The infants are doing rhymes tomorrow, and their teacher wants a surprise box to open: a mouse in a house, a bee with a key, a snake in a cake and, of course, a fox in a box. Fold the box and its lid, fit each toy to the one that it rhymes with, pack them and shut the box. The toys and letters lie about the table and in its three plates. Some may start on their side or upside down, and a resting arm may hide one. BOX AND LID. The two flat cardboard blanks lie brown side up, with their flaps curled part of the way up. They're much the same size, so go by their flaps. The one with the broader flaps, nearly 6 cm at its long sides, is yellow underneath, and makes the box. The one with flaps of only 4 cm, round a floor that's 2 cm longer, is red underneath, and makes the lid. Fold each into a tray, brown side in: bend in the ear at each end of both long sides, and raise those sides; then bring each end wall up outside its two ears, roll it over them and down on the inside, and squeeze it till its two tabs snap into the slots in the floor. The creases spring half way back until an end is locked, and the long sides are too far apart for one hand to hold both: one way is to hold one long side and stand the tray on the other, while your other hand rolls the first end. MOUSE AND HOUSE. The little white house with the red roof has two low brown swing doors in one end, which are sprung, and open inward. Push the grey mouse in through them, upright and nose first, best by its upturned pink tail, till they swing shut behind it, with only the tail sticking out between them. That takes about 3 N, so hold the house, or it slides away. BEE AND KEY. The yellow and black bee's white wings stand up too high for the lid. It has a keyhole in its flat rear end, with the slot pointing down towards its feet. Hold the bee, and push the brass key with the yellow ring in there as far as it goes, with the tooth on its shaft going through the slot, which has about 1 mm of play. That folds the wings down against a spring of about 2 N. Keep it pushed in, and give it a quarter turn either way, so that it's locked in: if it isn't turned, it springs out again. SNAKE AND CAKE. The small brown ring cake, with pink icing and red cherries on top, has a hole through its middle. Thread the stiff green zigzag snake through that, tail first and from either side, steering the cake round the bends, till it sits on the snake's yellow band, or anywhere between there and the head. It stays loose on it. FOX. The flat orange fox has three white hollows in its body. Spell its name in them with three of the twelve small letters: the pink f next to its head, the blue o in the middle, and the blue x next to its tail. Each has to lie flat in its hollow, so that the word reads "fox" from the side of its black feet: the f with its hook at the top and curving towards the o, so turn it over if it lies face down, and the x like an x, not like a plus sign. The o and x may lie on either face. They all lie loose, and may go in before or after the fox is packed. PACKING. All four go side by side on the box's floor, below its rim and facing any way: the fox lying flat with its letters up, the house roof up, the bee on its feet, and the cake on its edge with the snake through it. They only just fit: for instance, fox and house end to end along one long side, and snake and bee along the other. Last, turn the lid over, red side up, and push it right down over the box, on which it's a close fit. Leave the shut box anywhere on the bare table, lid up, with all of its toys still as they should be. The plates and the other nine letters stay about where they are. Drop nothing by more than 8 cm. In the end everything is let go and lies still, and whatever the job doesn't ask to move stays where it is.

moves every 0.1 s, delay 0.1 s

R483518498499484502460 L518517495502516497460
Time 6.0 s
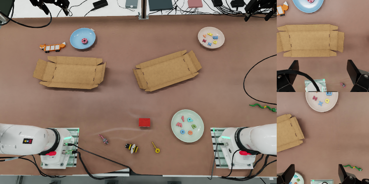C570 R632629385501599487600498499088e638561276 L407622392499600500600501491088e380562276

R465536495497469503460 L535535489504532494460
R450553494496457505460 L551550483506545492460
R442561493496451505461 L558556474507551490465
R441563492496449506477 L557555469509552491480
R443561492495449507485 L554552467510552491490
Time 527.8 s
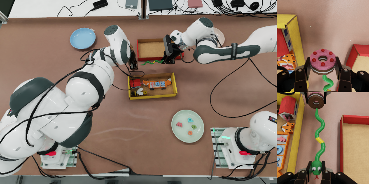C570 R537709382453588495490500600023e667617330 L493711376528596502491500600047e440594273

L511500504
L510502504
L510503504
L509504504
L507505503
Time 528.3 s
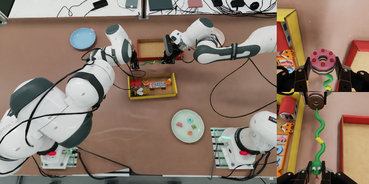C570 R537709382453588495490500600023e667617330 L495710376529596503491500600047e441594273

L506506503
L505506503
L505506503
L505506503
L504506504
L502506504
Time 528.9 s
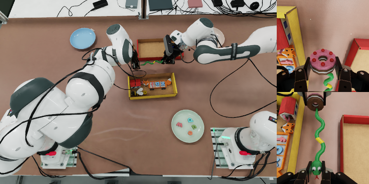C570 R537709382453588495490500600023e667617331 L496710376529596503491500600047e441594273

L501506505
L500504504
L500502503
hold
hold
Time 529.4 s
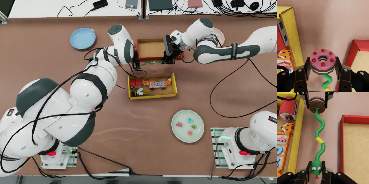C570 R537709382453588495490501600023e667617331 L497712377527596503491499600047e442597274

L501498498
L501498498
L501498498
L501498498
L500498498
L500498498
L500498498
L504498498
L508498498
L511498498
L513499499
L511500500500494500490
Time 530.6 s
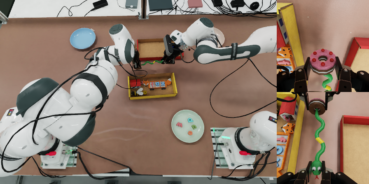C570 R537709382453588495490500599023e667617331 L499711377528596503491500600047e442597274

L509501501500489501490
L507502503501485501490
L506503504502483502490
L506504506503483502490
L507504506503482502490
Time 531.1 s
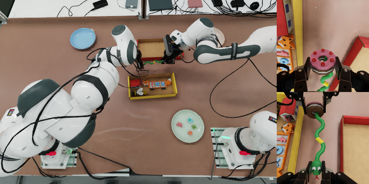C570 R537709382453588495490500599023e667617331 L502710376528596504476503597047e443598273

L507503508503482502490
L508503509503482502490
L509503509503482502490
L510503510504482502490
L510503511504482502490
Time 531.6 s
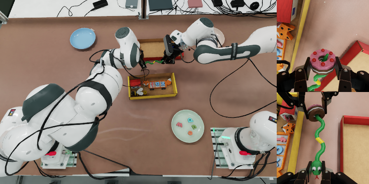C570 R537709382453588495490500599023e667617331 L504710377526596510454504589047e445600270

L510503512504482502490
L509503512504487502490
L509503513504493502490
L507502512504497502490
L508502512504498502490
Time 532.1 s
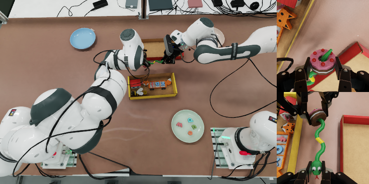C570 R537709382453588495490500599023e668617330 L508711379523596514440503580047e447604269

L509501512503499501490
L509501512503499501490
R498500499 L507501511
R498500499 L506501509
L504502507
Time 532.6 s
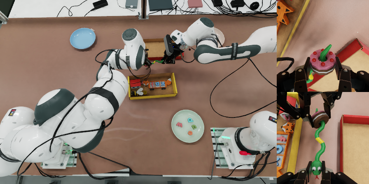C570 R537709382453588495490500599023e668617330 L509711381523596516438502579047e448606269

L503502506
L502502506
L502502506
L501502505
L500502505
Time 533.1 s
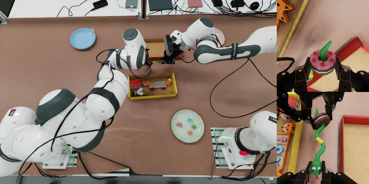C570 R537709382453588495490500599023e668617330 L510711382523596516438501579047e448607269

L499501504
L499500503
L499499502
L499499502
hold
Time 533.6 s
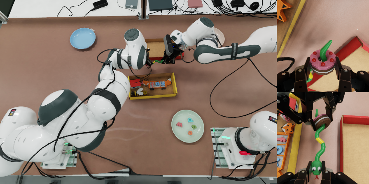C570 R537709382453588495490501600023e668617330 L510711383522596517438500579047e449608269

hold
L501499502500503500490
L503499502500506500490
L504500502500510500490
L505499502500515500490
L506499502500518499490
L507500501500519499490
L508500501500519498490
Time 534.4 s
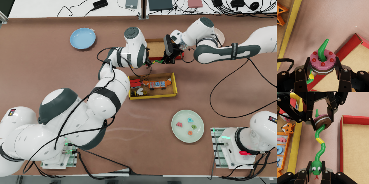C570 R537709382453588495490500600023e668617330 L510711383522596515447499585047e449608271

L509499500500520498490
L510498499500520498490
L510497498500520497490
L510496497499515497490
L509495497499510497490
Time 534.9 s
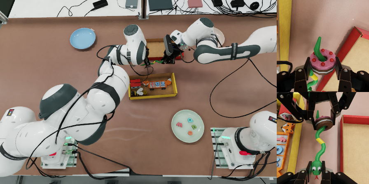C570 R537709382453588495490501600023e668617331 L511713384523597510466498594047e448609274

L509494497499507497490
L509494497500506497490
L509494497500505497490
L509494497500505497490
L508494497500504497490
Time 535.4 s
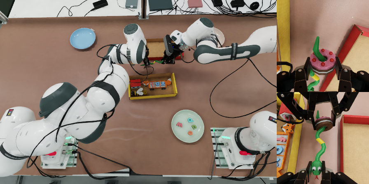C570 R537709382453588495490501600023e668617331 L511713384524597509470499595047e448609276

L508493497500502497490
R499498500 L507493497
R499498500 L505493499
R499498500 L503494500
L503494499
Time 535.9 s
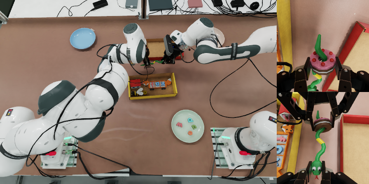C570 R537709382453588495490501600023e668617331 L512713383526596507473500596047e447608277

L503495499
L503495499
L503495499
L503495499
L503495499
L503495499
L503495499
L503495499
L504495498501504499490
L505495498501509499490
L506495498500513499490
L506496497500515499490
L507496496499515500490
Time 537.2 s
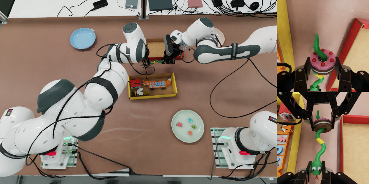C570 R537709383453588495490501600023e667617331 L513712383527596506482499598047e447607278

L507496496499515500490
L507496495499516500490
L507497495499516500490
L507497494499516500490
L507497494499516500490
